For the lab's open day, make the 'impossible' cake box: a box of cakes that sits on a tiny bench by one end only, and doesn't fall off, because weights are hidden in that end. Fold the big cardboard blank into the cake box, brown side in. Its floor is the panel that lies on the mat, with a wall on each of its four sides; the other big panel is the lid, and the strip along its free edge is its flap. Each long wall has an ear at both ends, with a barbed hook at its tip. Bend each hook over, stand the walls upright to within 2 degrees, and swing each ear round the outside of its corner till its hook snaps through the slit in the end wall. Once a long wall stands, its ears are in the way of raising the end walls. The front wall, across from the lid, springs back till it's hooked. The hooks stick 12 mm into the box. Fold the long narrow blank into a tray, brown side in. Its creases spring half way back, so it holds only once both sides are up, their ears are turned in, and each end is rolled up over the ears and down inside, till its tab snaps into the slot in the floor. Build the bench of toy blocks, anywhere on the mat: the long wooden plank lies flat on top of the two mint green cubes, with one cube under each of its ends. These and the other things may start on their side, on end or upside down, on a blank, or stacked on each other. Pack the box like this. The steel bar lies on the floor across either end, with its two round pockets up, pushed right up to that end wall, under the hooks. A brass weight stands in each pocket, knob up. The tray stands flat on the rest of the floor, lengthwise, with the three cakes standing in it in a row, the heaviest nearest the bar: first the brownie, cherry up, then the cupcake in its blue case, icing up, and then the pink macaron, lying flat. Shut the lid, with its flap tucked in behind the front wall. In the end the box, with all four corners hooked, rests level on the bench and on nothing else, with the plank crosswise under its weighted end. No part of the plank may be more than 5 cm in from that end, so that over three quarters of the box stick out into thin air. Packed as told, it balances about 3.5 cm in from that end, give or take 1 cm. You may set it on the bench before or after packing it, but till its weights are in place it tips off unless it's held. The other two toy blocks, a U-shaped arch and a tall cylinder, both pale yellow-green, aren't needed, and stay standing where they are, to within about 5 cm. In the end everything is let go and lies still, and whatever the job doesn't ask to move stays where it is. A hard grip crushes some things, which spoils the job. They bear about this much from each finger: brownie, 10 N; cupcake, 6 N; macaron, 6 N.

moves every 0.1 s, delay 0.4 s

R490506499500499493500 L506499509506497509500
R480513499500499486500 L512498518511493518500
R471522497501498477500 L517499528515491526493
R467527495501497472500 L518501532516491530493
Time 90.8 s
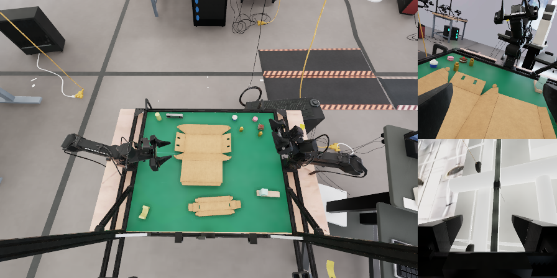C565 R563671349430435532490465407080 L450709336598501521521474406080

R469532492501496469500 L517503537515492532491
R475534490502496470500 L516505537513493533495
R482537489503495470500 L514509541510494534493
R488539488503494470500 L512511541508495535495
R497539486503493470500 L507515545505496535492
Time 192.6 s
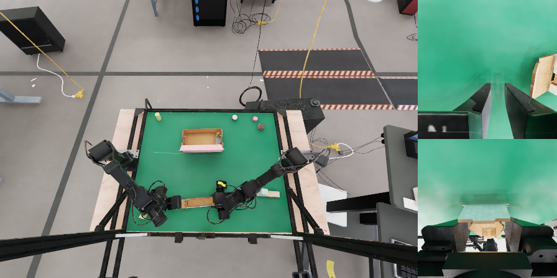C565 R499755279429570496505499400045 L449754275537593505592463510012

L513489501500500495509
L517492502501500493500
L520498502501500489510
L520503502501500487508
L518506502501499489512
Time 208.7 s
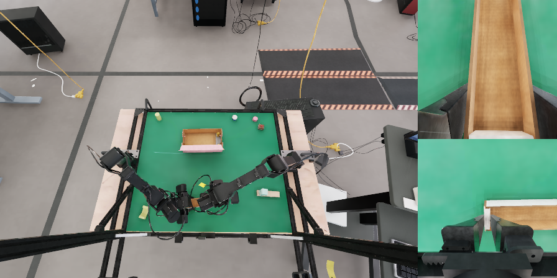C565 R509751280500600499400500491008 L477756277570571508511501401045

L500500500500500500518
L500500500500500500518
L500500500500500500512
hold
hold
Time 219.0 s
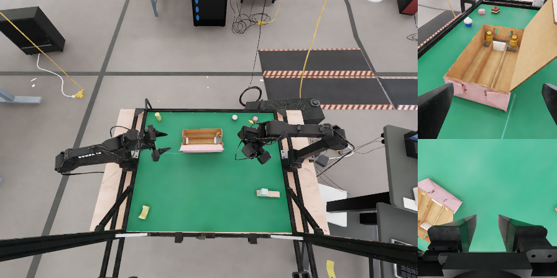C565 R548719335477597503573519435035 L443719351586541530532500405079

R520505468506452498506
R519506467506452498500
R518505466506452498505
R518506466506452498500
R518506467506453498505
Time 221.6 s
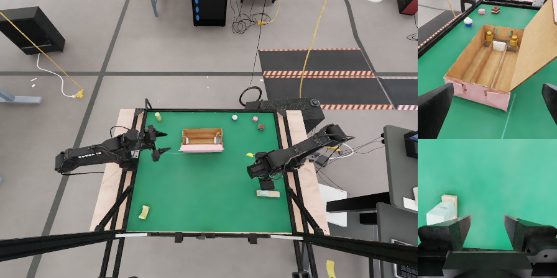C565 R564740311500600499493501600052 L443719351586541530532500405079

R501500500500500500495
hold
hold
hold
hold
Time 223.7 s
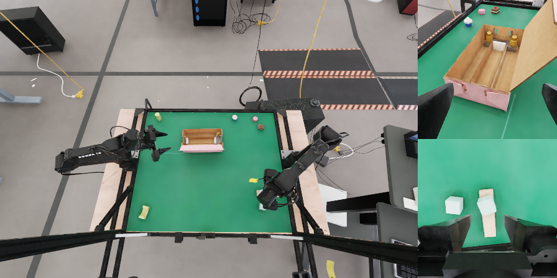C565 R569740289499600499515501599053 L443719351586541530532500405079

R500500500500500500494
hold
hold
hold
hold
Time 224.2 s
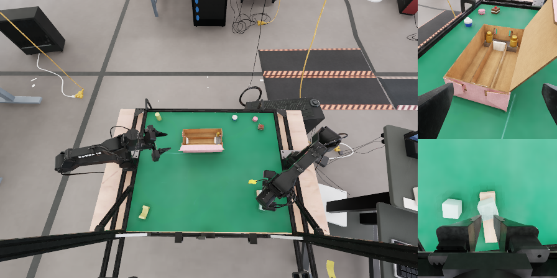C565 R568744289499600499515501599018 L443719351586541530532500405079

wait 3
R499500500500494500510
R498500500500488500510
R497500500500485500518
R497500500500485500513
R497500500500485500519
R497500500500484500513
R498506499500489500510
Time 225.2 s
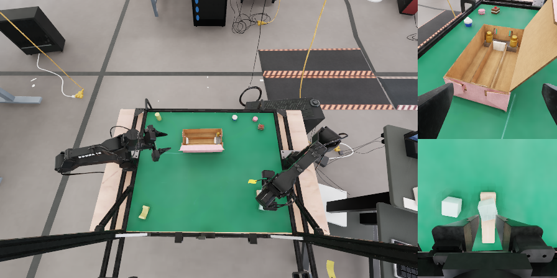C565 R568744289499600499505501600029 L443719351586541530532500405079

R498513499500494500500
R499518500
R500520500
R500512500500500500465
R500504500500500500465
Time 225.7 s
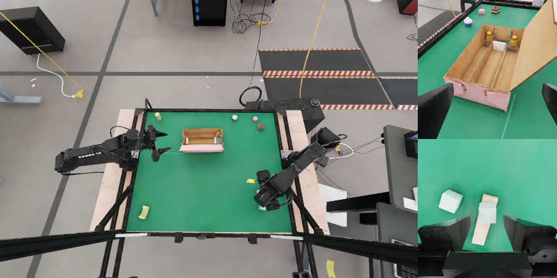C565 R567746289500600499482501598052 L443719351586541530532500405079

R500500500500500500477
R500500500500500500490
R500500500500500500490
R500500500500499500490
hold
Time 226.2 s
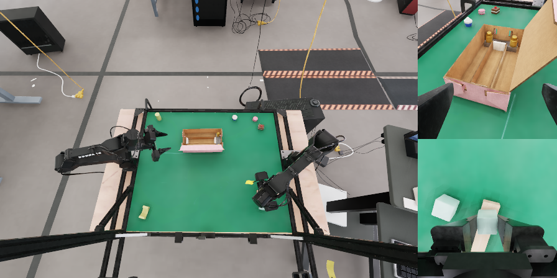C565 R567751289500600499481501598028 L443719351586541530532500405079

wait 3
R500486500497500503490
R499472499494500507490
R499452499490500511490
R498439499488500514490
R498432499486501516490
R498432500486500516490
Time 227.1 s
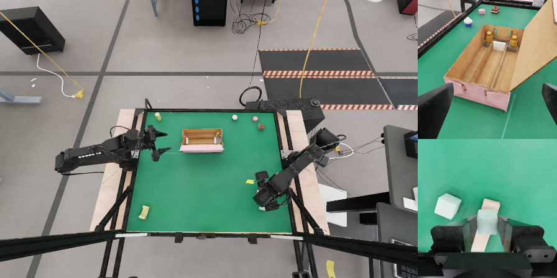C565 R567746289496600495480504598028 L443719351586541530532500405079

R496441505485504514490
R495451509485507511490
R494465513482522503490
R493475515479535496490
R492483518477541493490
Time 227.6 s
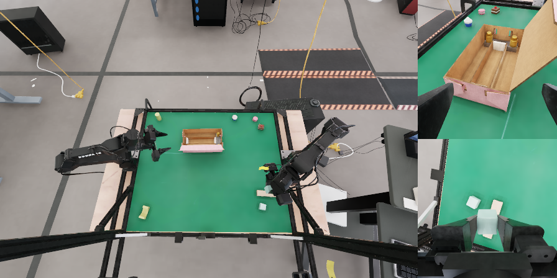C565 R566718289473593475479519596028 L443719351586541530532500405079

R491486520477540493490
R490488523477540494490
R490489523477540493490
R490488523477540493490
R490488523476540493490
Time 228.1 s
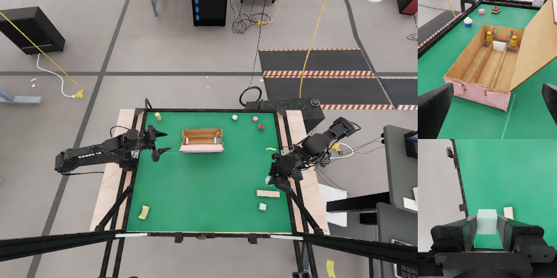C565 R562703296456582465525549584028 L443719351586541530532500405079

R490488524476541494490
R490489524477541494490
R490488524477540494490
R490489525477540493490
R490490524476540493490
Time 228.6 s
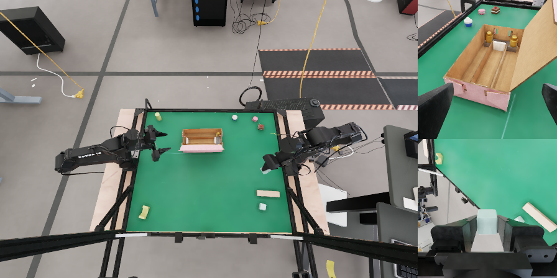C565 R557697308441575470572566523028 L443719351586541530532500405079

R490492524476540493490
R491492524477541494490
R491493524477540493490
R491493524477540493490
R491494524477540493490
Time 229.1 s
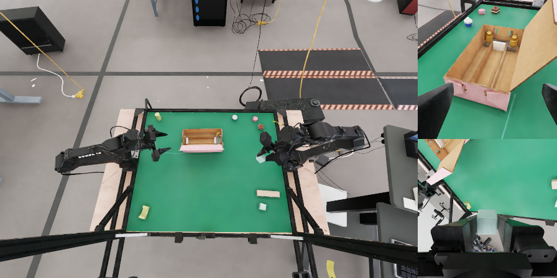C565 R552691320433573486567551445028 L443719351586541530532500405079

R491495524475539498490
R491495524473539504490
R490496523472538507490
R490497523471537508490
R490497524471537508490
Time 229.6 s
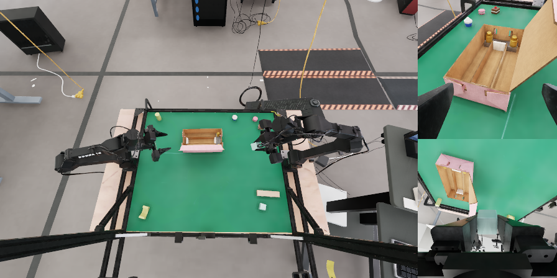C565 R547688334438578504505509401028 L443719351586541530532500405079

R490498524472538508490
R490499524472538508490
R490499524472538509490
R491500524472538509490
R491501524472537508490
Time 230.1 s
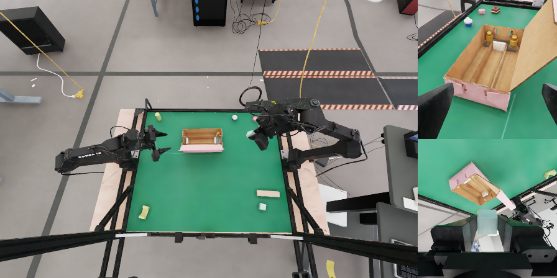C565 R543686345432573509451464421028 L443719351586541530532500405079

R491502525472537508490
R491501524472538509490
R491501524471538509490
R491501524471538509490
R491502524472537508490
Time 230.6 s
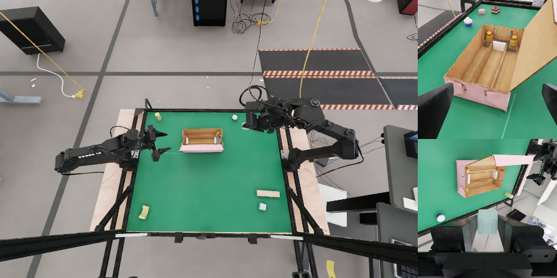C565 R538687357432570521427432491028 L443719351586541530532500405079

R491502524472537508490
R495501514483523505490
R498500505495508502490
hold
hold
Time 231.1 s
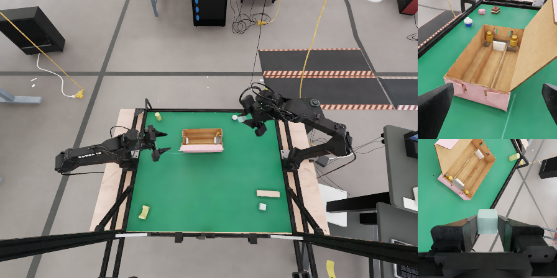C565 R533688370440574530463441572028 L443719351586541530532500405079

R498504507488515503490
R495508515477530507490
R495512515477531506490
R496514511482523503490
R497514507490511499490
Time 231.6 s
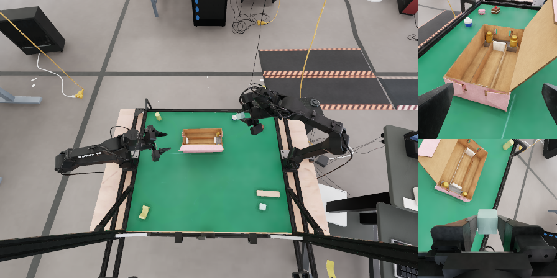C565 R532688372441575531474446580029 L443719351586541530532500405079

R498513505495503497490
R499514503497499495490
R499515502497500495490
R499517502497500495490
R499518502498500495490
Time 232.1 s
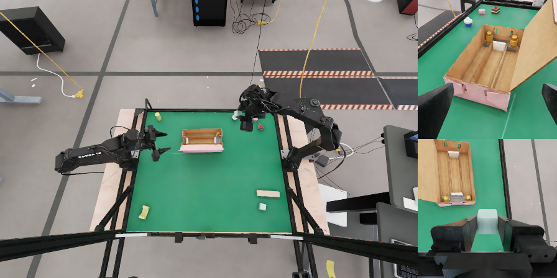C565 R531694377449581530508470595029 L443719351586541530532500405079

R500520501497500495490
R500520500497500495490
R500520500497500495490
R500520500497500495490
R500521500497500495490
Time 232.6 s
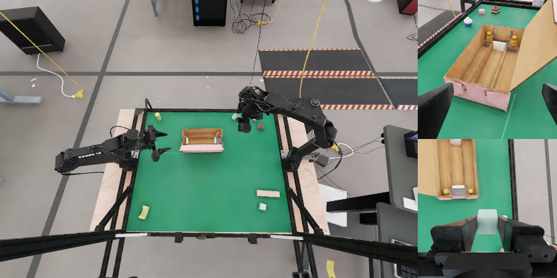C565 R530703378456586525505475597029 L443719351586541530532500405079

R500520500498500495490
R500521500497500495490
R501520500497500495490
R501521499497500495490
R500521499497500495490
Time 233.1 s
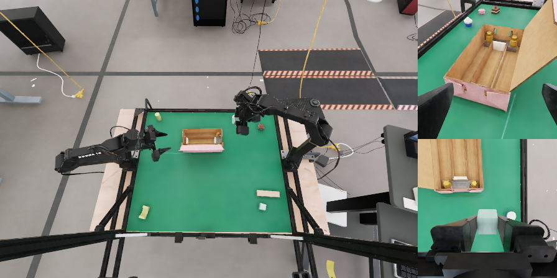C565 R531713378464591520503479598029 L443719351586541530532500405079

R500520500497500495490
R500520500497499495490
R500520500497500495490
R500521500497500495490
R500520500498500495490
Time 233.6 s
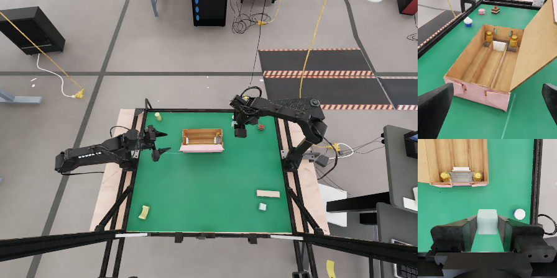C565 R531724377473595515501485599029 L443719351586541530532500405079

R500520500498500495490
R500520499497500495490
R500520500497500495490
R500520500497500495490
R500520500497500495490
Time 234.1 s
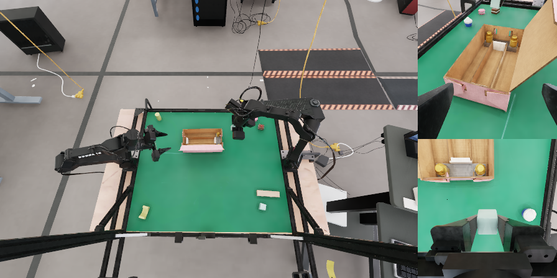C565 R531733377480597511500489599029 L443719351586541530532500405079

R500520500497500495490
R500520500497500495490
R500520500497500495490
R500520500497500495490
R500520500497500496490
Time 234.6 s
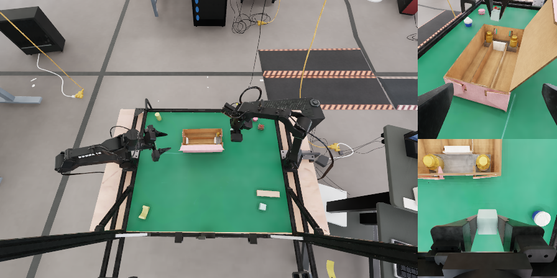C565 R531743377489599506499494600029 L443719351586541530532500405079

R500519500497500496490
R500512500499500497490
R500504500
R500500500500500500514
R500500500500500500512
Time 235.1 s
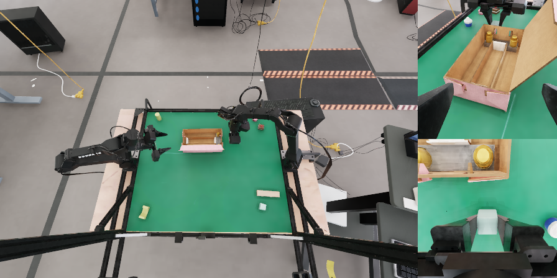C565 R532753377498600501499499600029 L443719351586541530532500405079

R500500500500500500508
hold
hold
hold
hold
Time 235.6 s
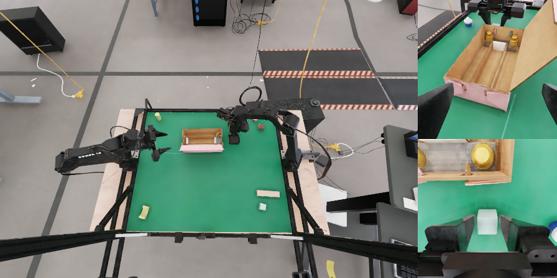C565 R532755377499600500499500600039 L443719351586541530532500405079

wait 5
R500488500
R500476500
R504469490500496500500
R507468480500492500500
R514480459500483500500
R519492443500476500500
R522498436500472500505
R521497437500473500505
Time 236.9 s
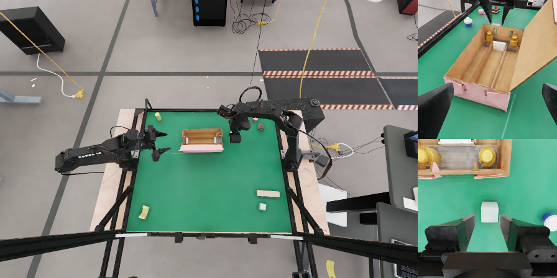C565 R532746375499600500496500600039 L443719351586541530532500405079

R522497437500473500506
R522497437500473500500
R522497437500473500500
R522498437500473500500
R522497437500474500505
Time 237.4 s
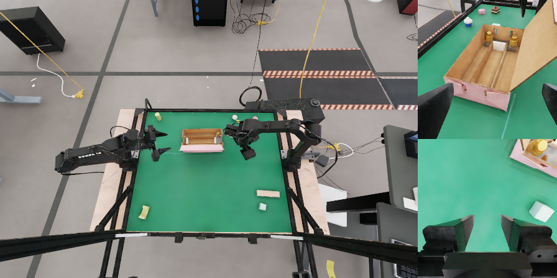C565 R543741343499600500452500588044 L443719351586541530532500405079

R522497437500474500505
R522496438500474500505
R521496439500474500500
R516497451499480500500
R513498463500485500500
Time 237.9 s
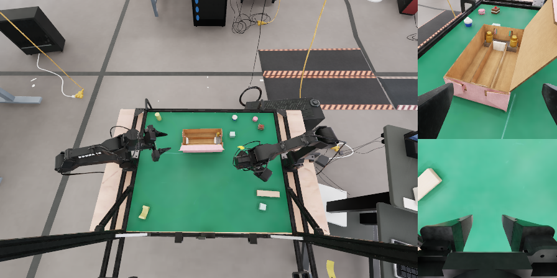C565 R553739311499600500417500556049 L443719351586541530532500405079

R506499482500492500500
R502500494
hold
hold
hold
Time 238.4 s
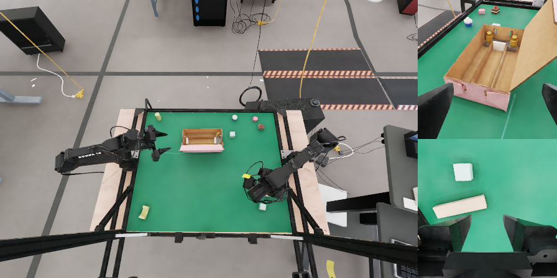C565 R561738289500600499404500527051 L443719351586541530532500405079

R504505489
R508511477500499500500
R512518462500498500500
R515522453500497499500
R511522465
R506522481
